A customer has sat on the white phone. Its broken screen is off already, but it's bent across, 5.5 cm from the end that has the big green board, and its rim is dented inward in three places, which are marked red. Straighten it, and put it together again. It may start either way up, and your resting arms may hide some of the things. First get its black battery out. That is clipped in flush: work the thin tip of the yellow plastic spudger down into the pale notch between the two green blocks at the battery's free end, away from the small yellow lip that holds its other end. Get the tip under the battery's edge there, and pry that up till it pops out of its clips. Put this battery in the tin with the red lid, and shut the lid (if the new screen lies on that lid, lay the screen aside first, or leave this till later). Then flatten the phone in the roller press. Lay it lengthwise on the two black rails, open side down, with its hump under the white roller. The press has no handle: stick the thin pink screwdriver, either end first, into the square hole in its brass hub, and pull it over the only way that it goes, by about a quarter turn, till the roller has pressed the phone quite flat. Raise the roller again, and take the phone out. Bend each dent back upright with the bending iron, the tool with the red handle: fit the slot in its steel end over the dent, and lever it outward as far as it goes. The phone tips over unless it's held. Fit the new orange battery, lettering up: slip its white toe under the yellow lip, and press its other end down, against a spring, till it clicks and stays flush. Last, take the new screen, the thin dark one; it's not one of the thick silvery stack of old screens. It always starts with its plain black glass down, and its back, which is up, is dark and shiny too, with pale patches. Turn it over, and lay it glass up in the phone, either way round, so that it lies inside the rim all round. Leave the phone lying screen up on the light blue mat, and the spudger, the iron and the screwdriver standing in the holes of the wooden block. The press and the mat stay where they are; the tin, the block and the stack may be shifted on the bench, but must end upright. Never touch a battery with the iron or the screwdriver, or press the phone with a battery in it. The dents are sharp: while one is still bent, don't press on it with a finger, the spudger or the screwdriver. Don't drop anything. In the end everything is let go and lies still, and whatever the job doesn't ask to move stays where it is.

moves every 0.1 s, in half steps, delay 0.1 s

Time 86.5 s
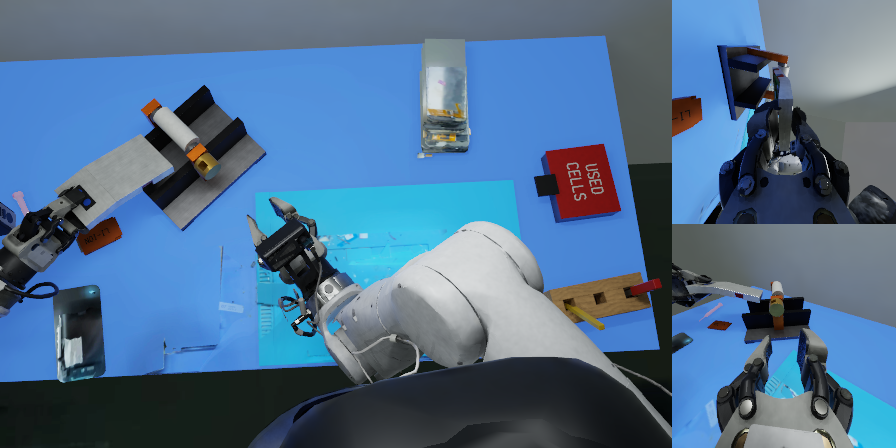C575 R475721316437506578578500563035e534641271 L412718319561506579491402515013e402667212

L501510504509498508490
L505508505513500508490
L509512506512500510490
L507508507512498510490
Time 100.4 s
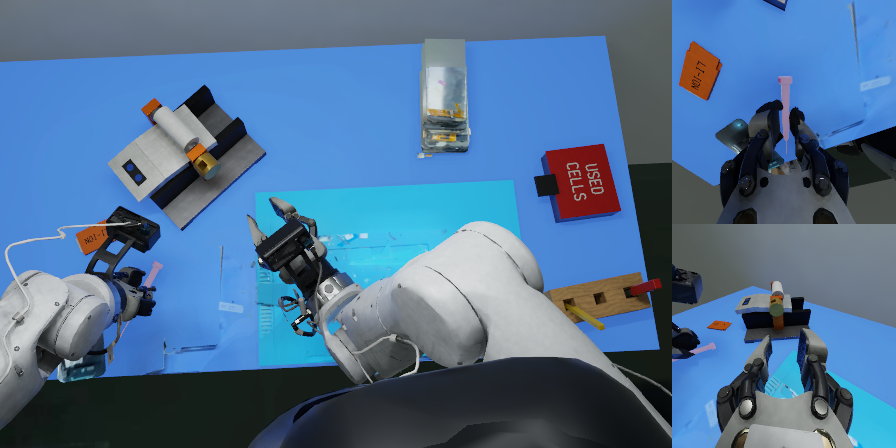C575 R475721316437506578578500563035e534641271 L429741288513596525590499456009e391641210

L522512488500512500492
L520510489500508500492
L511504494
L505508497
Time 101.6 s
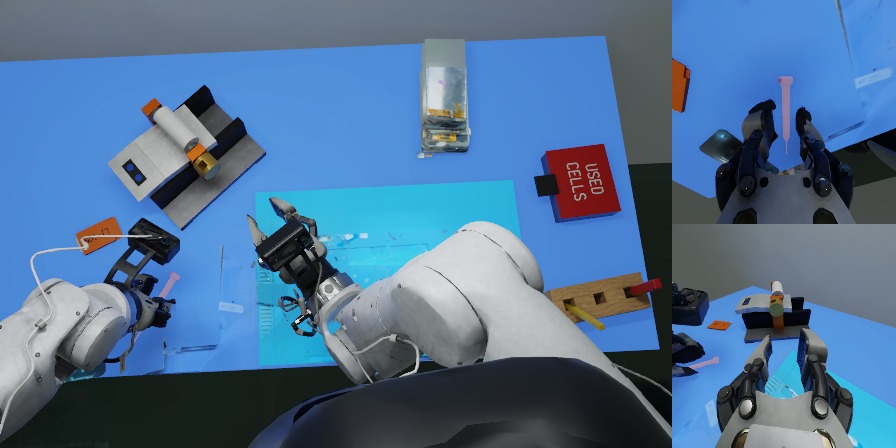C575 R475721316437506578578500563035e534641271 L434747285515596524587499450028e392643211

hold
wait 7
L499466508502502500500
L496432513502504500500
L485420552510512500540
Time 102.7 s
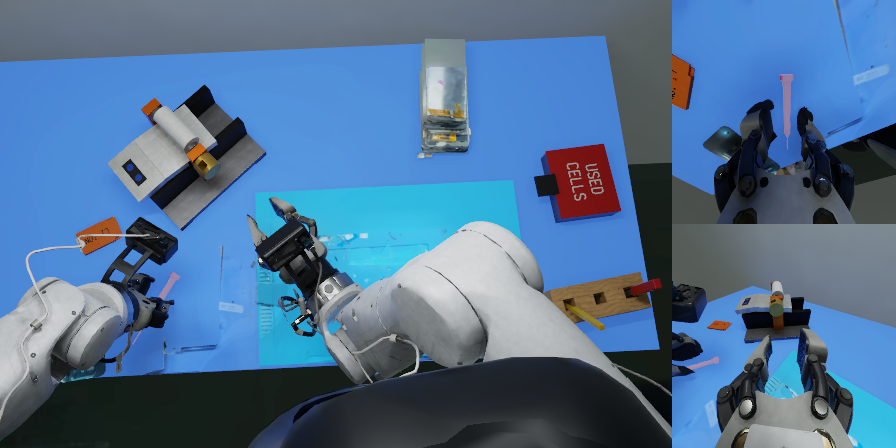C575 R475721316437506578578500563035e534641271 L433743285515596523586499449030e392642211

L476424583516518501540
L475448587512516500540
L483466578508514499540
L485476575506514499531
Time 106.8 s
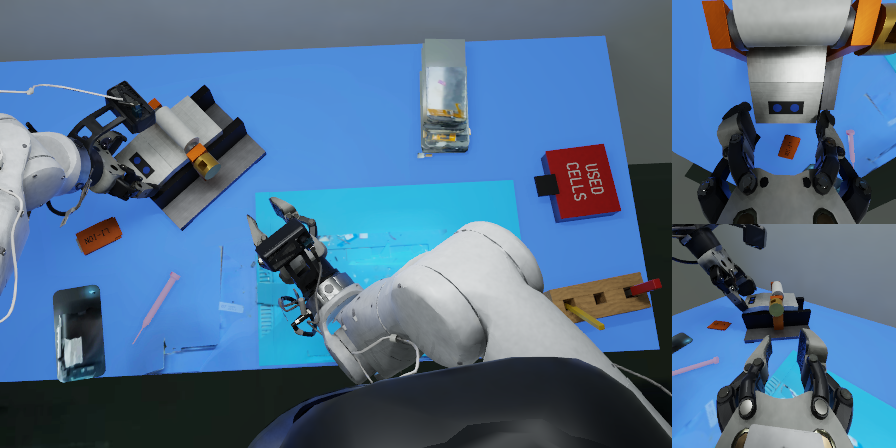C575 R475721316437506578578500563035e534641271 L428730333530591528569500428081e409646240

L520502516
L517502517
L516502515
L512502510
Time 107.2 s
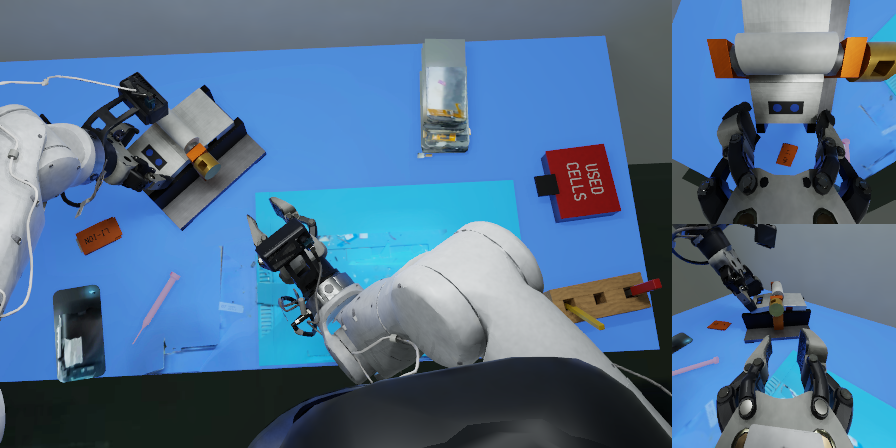C575 R475721316437506578578500563035e534641271 L432730337530591528570499428081e411646243

L510502510
L510502510
L512502510
L509502508
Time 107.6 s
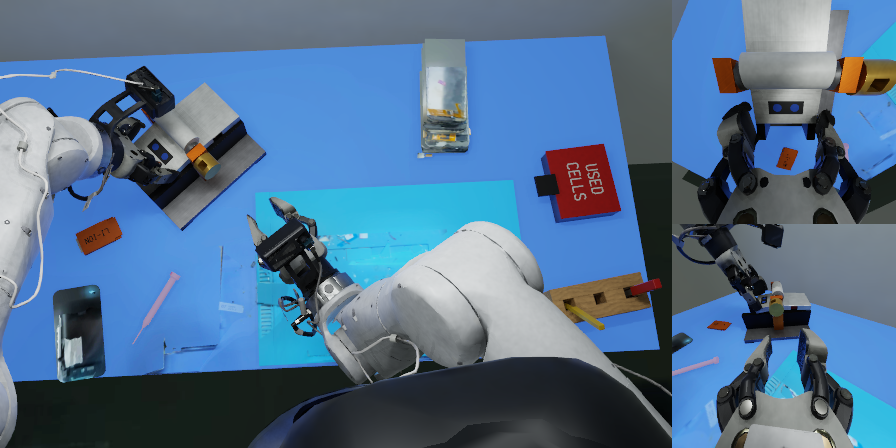C575 R475721316437506578578500563035e534641271 L434730339530591528570499428081e414647245

L506502503
hold
hold
hold
L500502498498500502526
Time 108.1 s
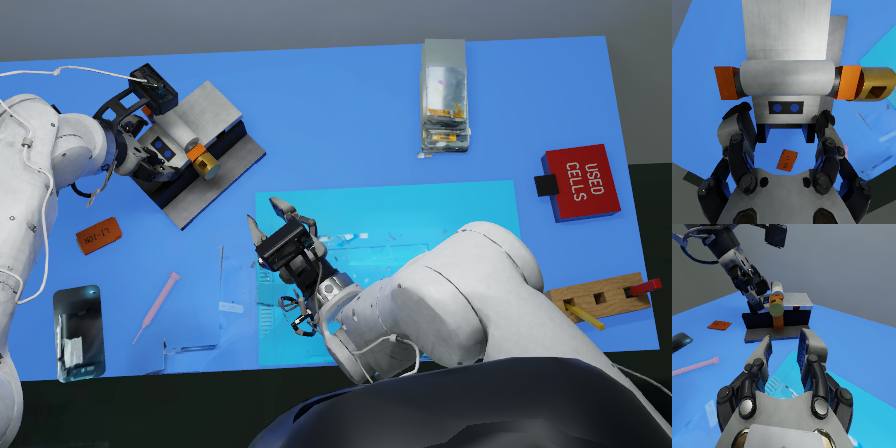C575 R475721316437506578578500563035e534641271 L435730340530591528570499428081e415647246

L500502498498500502526
L500502500500500500522
L498498502500500500506
hold
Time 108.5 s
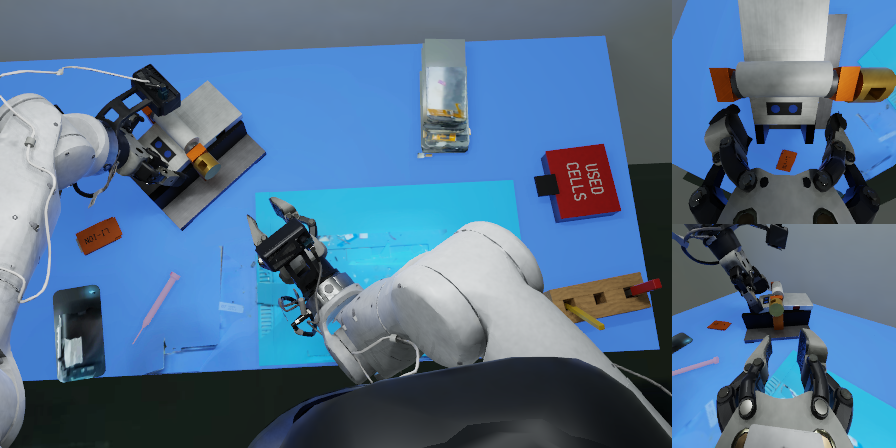C575 R475721316437506578578500563035e534641271 L435730339530591527570499428105e415647246

hold
hold
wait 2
L489478484
L475456467498498500500
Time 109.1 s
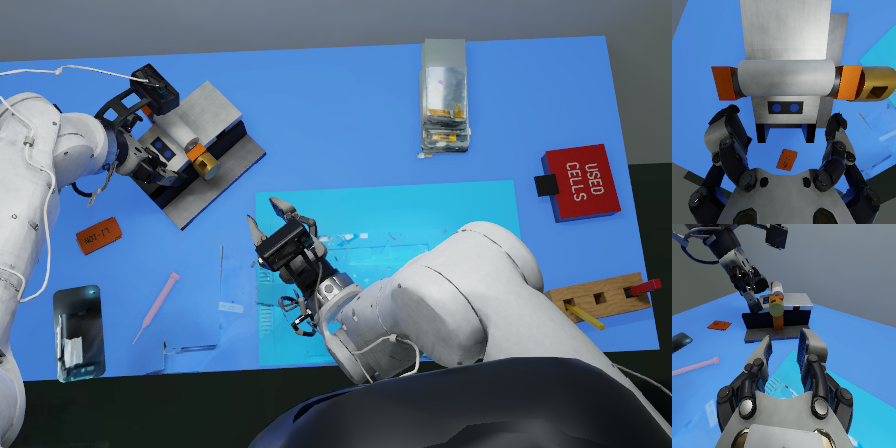C575 R475721316437506578578500563035e534641271 L435730339530592527569499428105e414646245

L477462447491490505460
L493478436486486508460
L505490444489492504460
L505500446486492508460
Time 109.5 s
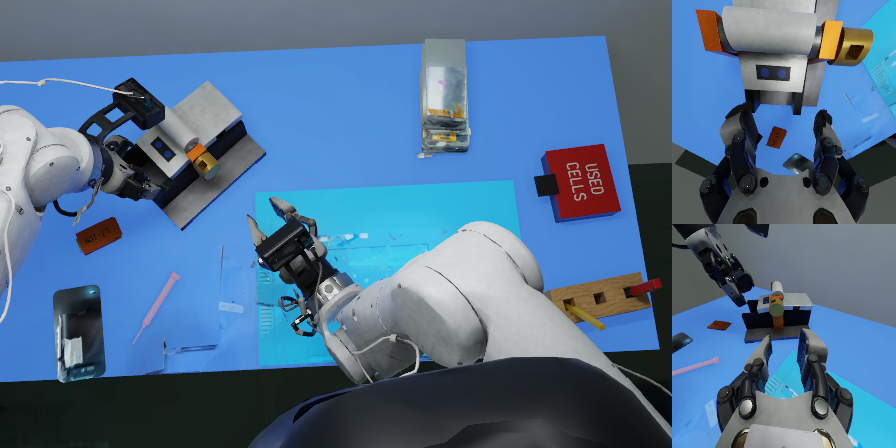C575 R475721316437506578578500563035e534641271 L431724328525594522574496433069e406643238

L507512436480488511466
L512512439482490509480
L512518441482490511493
L513524435477490514500
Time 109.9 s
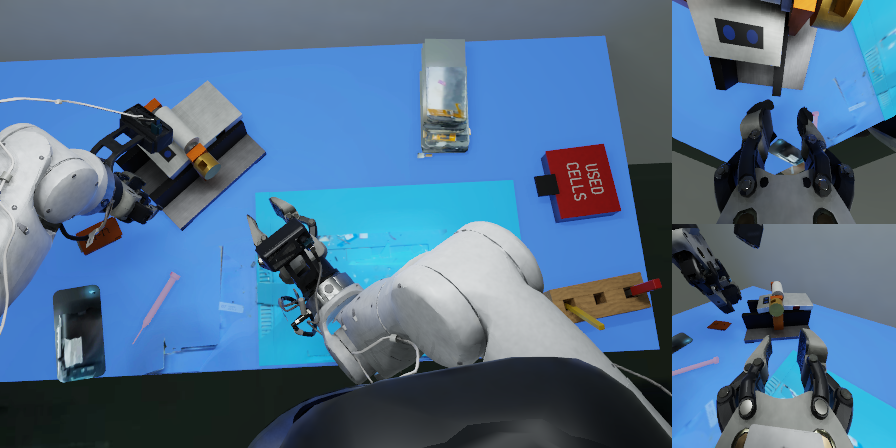C575 R475721316437506578578500563035e534641271 L432726316516598512580494440030e403641235

L516522444482494513500
L516524444482494513500
L514526444481494515500
L513526447482496513500
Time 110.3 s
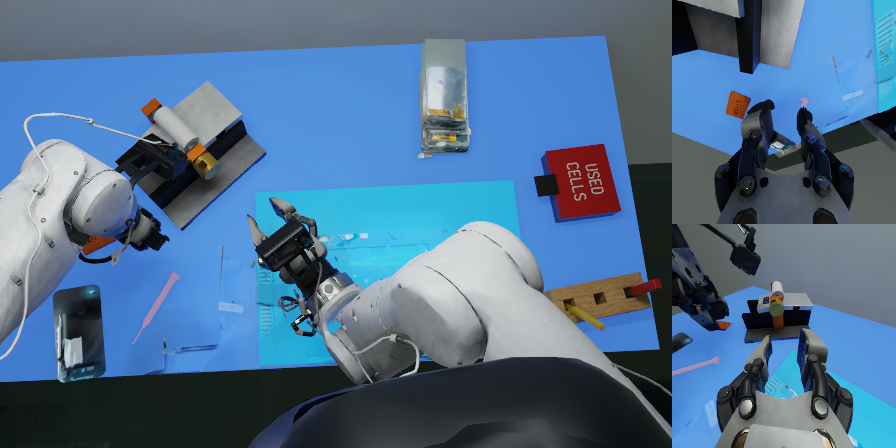C575 R475721316437506578578500563035e534641271 L434731304506600498584494447029e404642235

L509516469488498508500
L506512477493498507500
L504512474492498509500
L505514472490500509500
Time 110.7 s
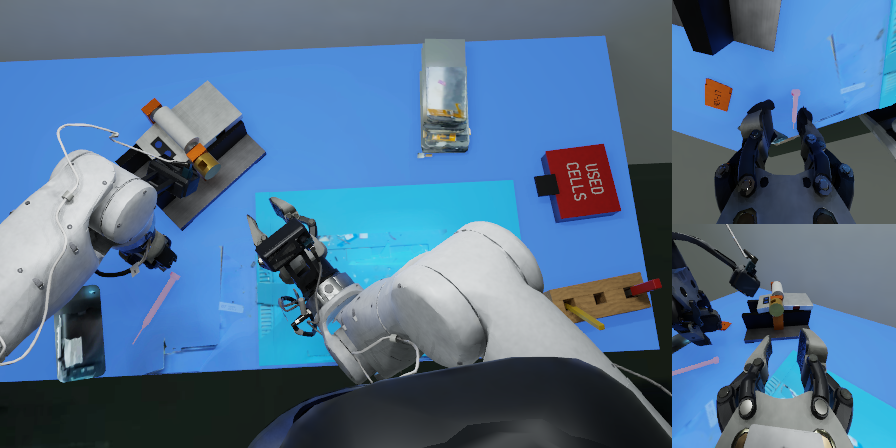C575 R475721316437506578578500563035e534641271 L436734297499599490586496449029e405643237

L506512479493500507500e507484515
L503510484495498505500e507478515
L498506489497500506500
L500506488495500505500
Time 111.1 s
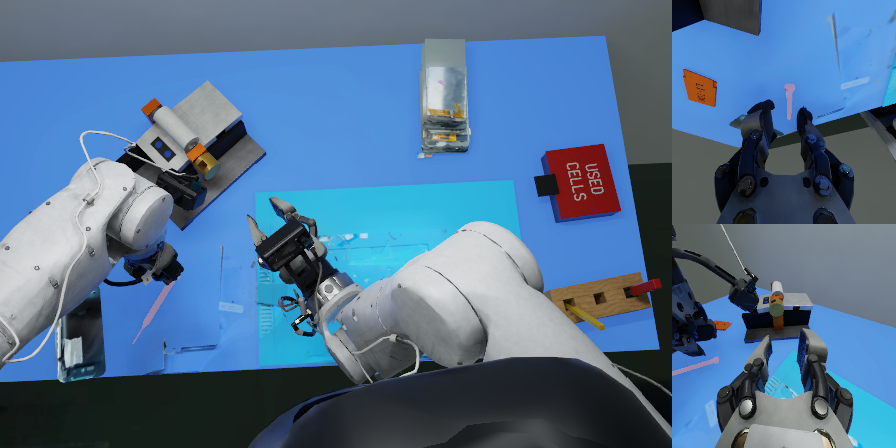C575 R475721316437506578578500563035e534641271 L436736293495599485586497450029e406641239

L504506487495500505500
L504506487495498503500
L501504492e505484509
L501504496e505484509
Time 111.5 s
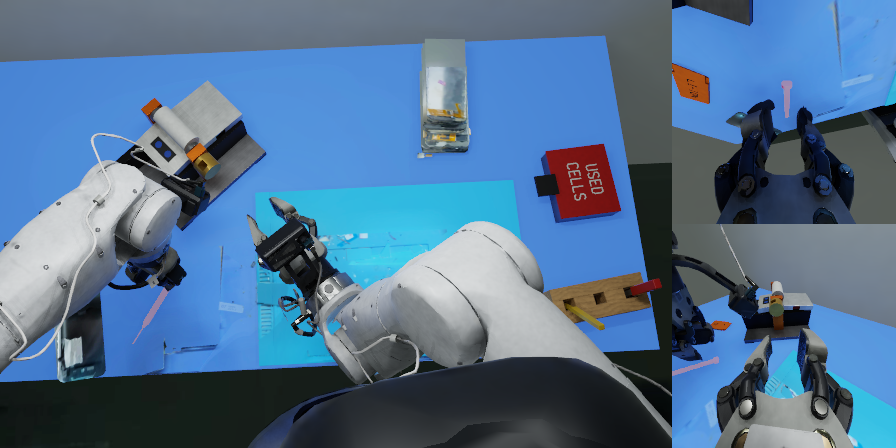C575 R475721316437506578578500563035e534641271 L437737291492598481587497450029e407641240

L495498503
hold
hold
hold
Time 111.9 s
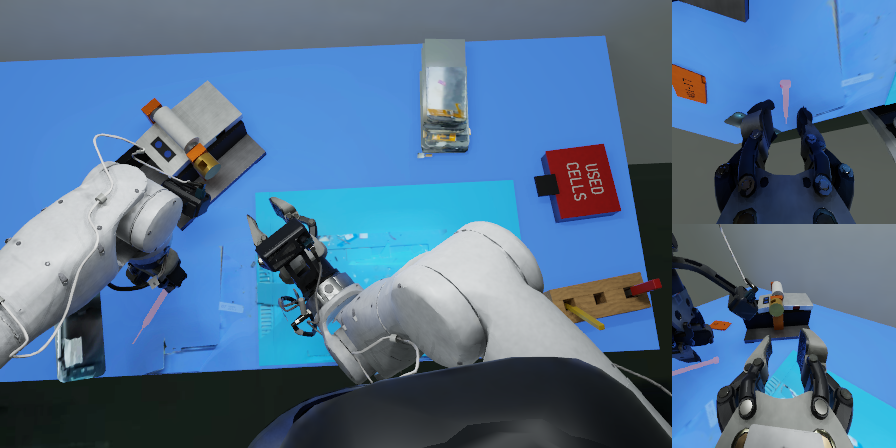C575 R475721316437506578578500563035e534641271 L437737290492598481587498450029e408639241

hold
L500514498
L499528496
L497532493
L497526493
L499522496e507496507
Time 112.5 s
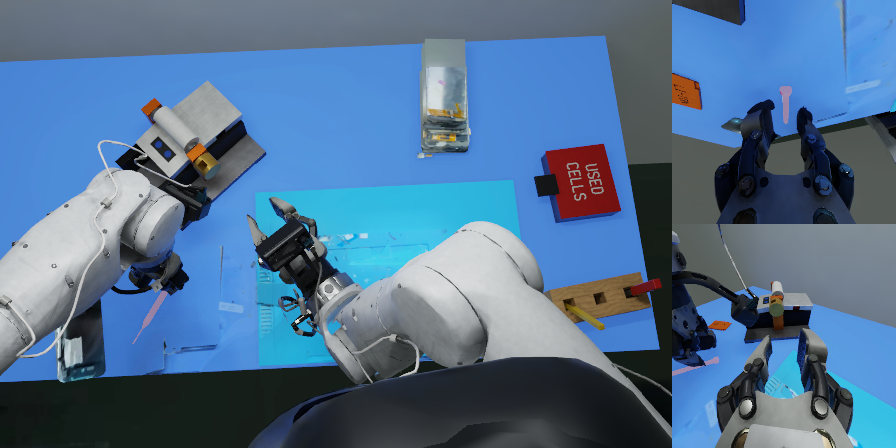C575 R475721316437506578578500563035e534641271 L437742290492598482587498451029e408641242

L499514496e507490509
L496508497
L498510500502498502500
L498516498
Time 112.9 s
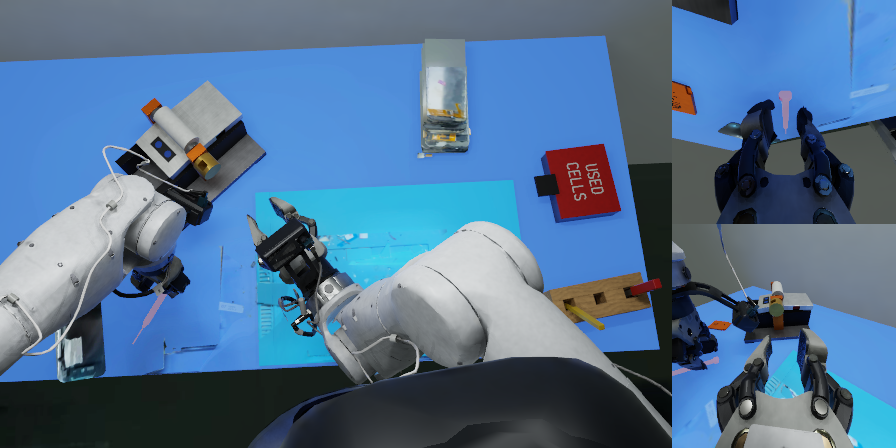C575 R475721316437506578578500563035e534641271 L437745289492598482587498451029e409640243

L499518496
L499514496
L498506498498500500472
L498502498500500500472
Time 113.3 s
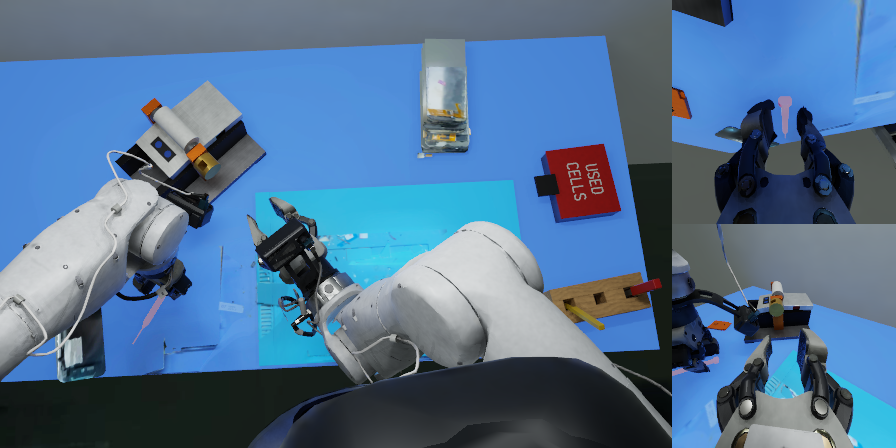C575 R475721316437506578578500563035e534641271 L436747289492598482588499452023e410641243

L500502498500500500484
L500502498500502500492
L500500500500502500492
L500500500500500500492
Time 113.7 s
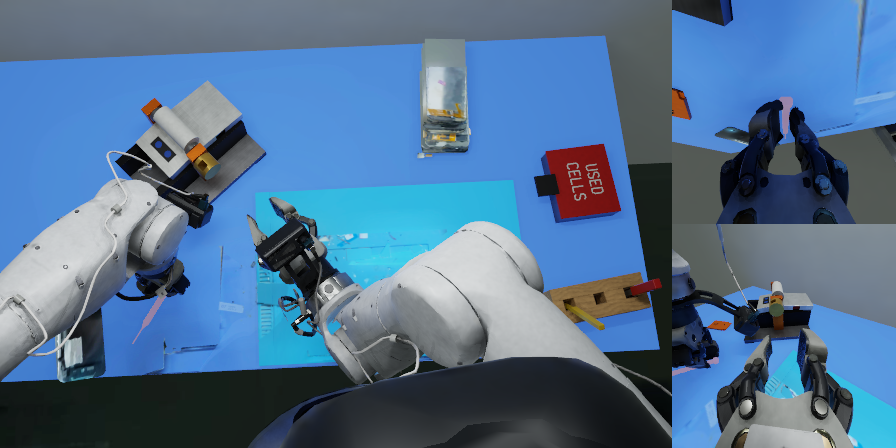C575 R475721316437506578578500563035e534641271 L436747289492598482588499452009e410641243

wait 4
L503474505
L504450511502500498492
L508444524514504490492
L509450528523504484492
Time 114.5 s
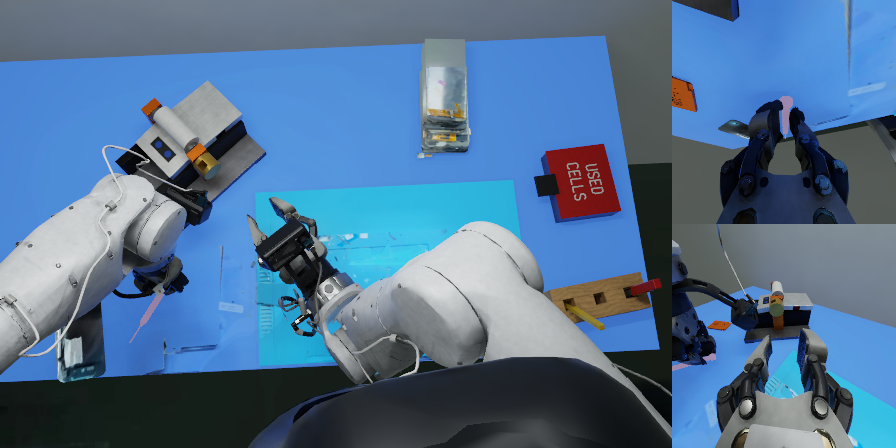C575 R475721316437506578578500563035e534641271 L437742290493598483587498451009e408639241

L509456528528506480492
L509458530532506479492
L509460530532506477492
L509460528530508479492
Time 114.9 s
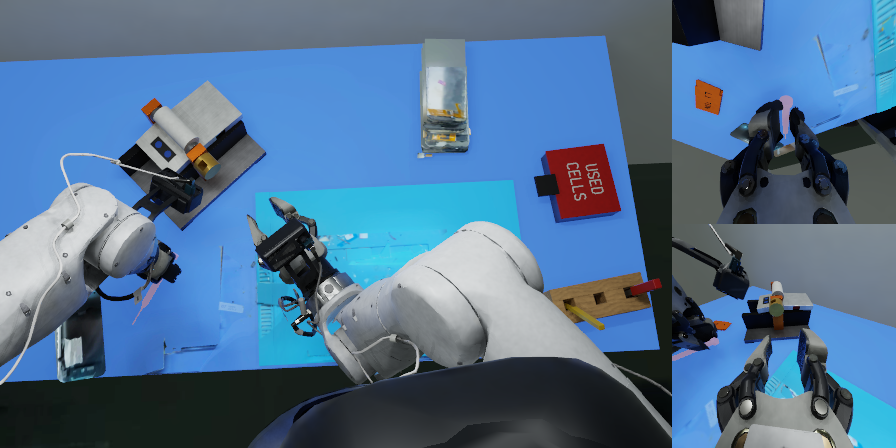C575 R475721316437506578578500563035e534641271 L439734296506600504585496447009e400635232

L509460528530506479492
L509460528532506477492
L506460525532506479492
L506462521530504479492
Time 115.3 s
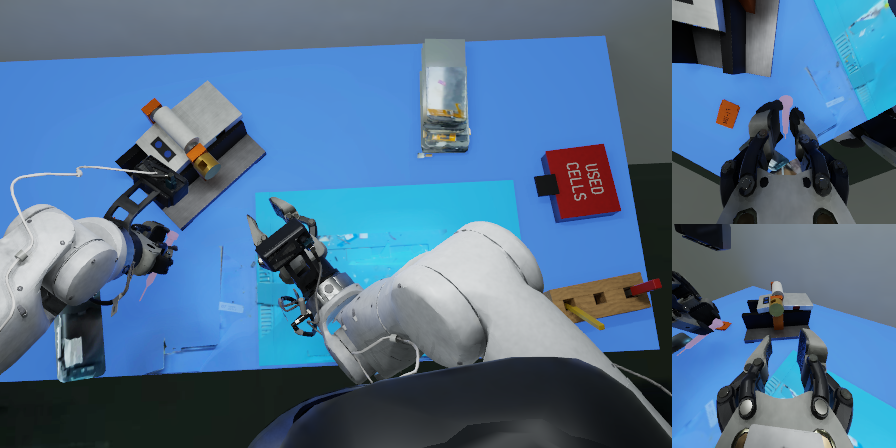C575 R475721316437506578578500563035e534641271 L441726302523594525581496442009e394633222

L508462522530504479492
L506464521530506479492
L506464521530506477492
L505464521530504479492
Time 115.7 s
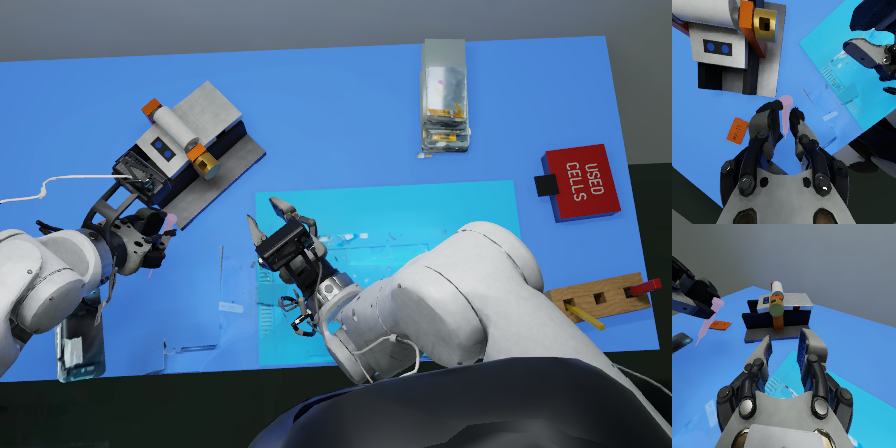C575 R475721316437506578578500563035e534641271 L443718307538581544578497438009e391633213

L505464519530504479492
L507462519530506479492
L505464521528504478492
L504464523528504478492
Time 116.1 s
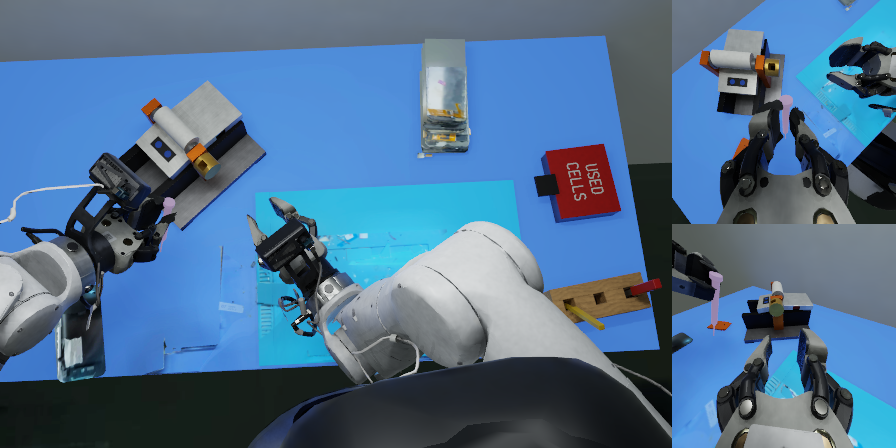C575 R475721316437506578578500563035e534641271 L445710311552562559575499434009e389634207

L504466523530504479492
L504466525530504479492
L508466526530504479492
L510466526530504479492
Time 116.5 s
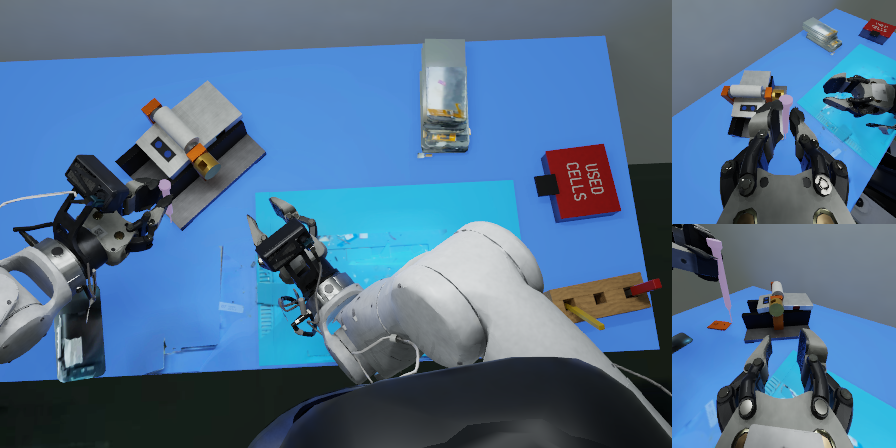C575 R475721316437506578578500563035e534641271 L446702316562539568573502432009e390636207

L510468526530504479492
L511468528528504478492
L511470528528504478492
L511470528528504480492e518542527
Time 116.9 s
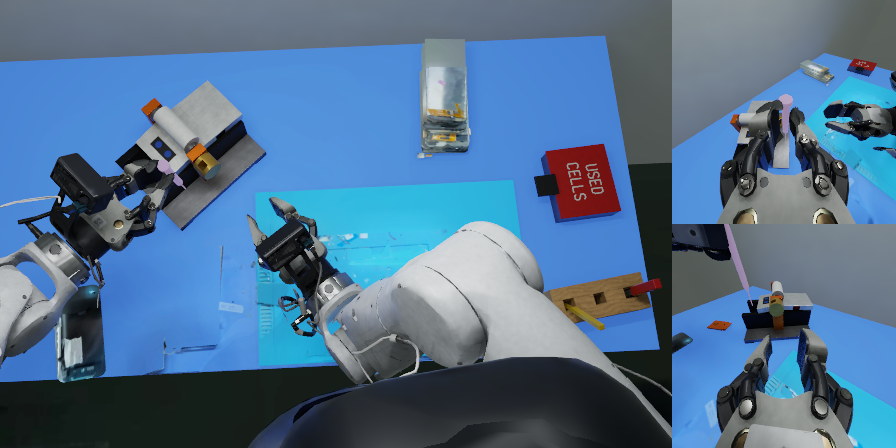C575 R475721316437506578578500563035e534641271 L448695322569512572572505431009e392641212

L508492524521502485492e518542525
L506506521514500488492
L507526515507500495492
L504530511
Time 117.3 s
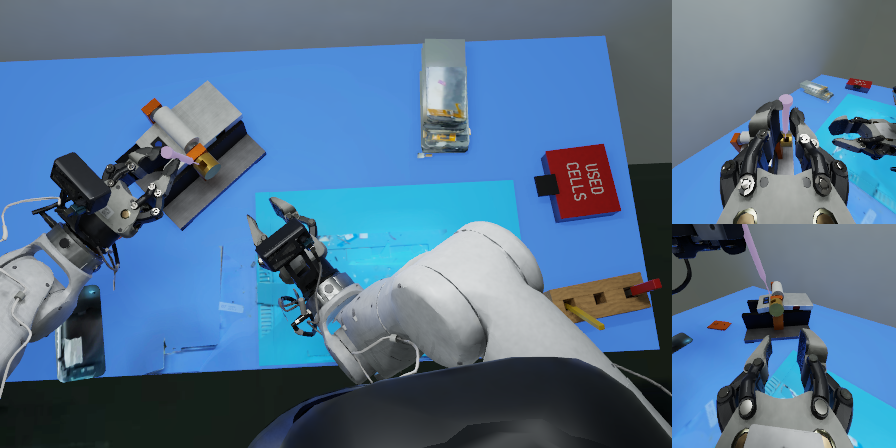C575 R475721316437506578578500563035e534641271 L450694326570496571571508430009e395648218

L503528509
L501516504
L501512504
L501512504
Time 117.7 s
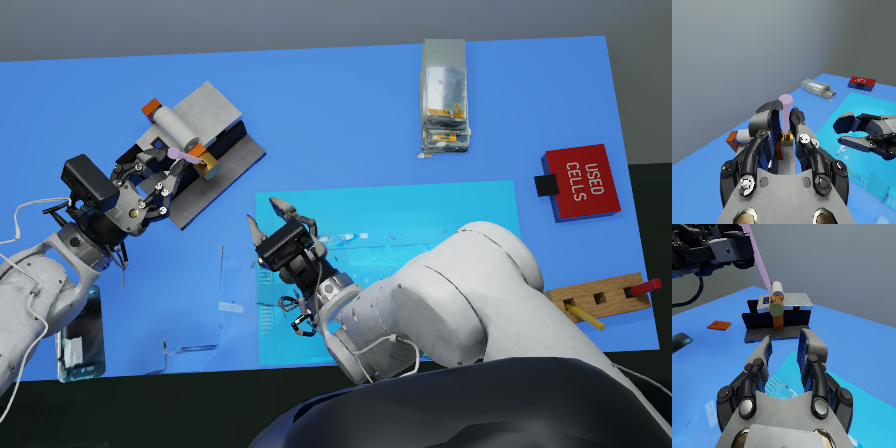C575 R475721316437506578578500563035e534641271 L451698327570495571571508430009e398652221

L503516505
L504516503
L502514502
L501514504
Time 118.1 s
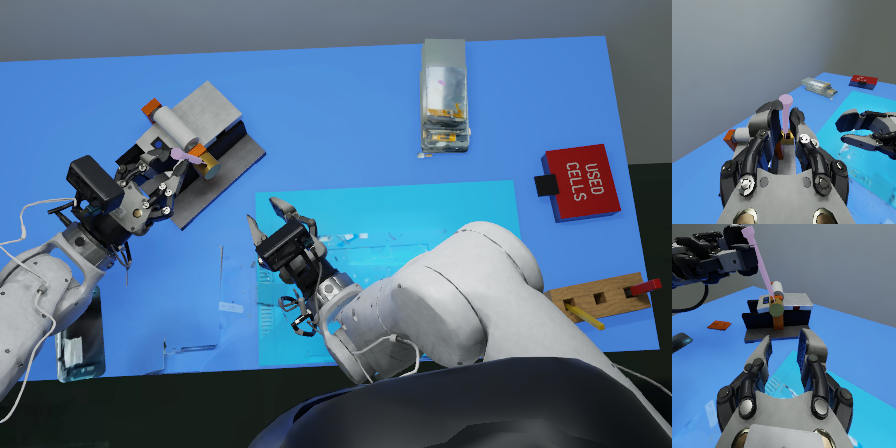C575 R475721316437506578578500563035e534641271 L451701328570495571571508431009e399653222

L502510502
L502504500
hold
hold
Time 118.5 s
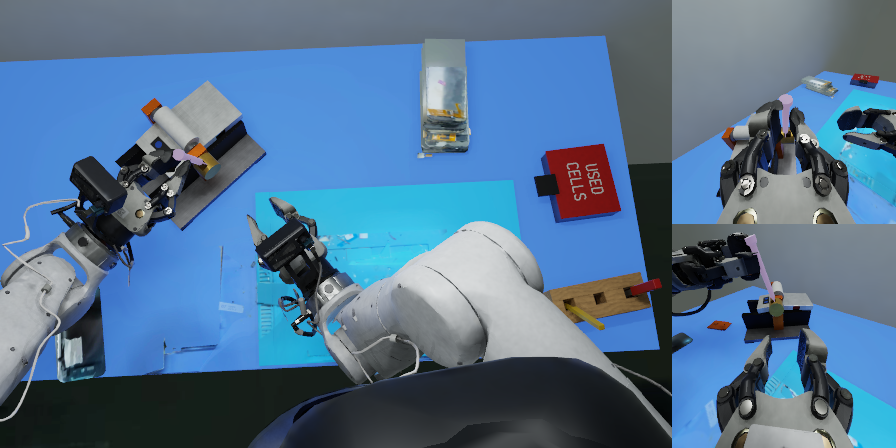C575 R475721316437506578578500563035e534641271 L452702329570495571572508431009e400654223

hold
L500506498
L499510496
L497514495
L500512498
L502510500
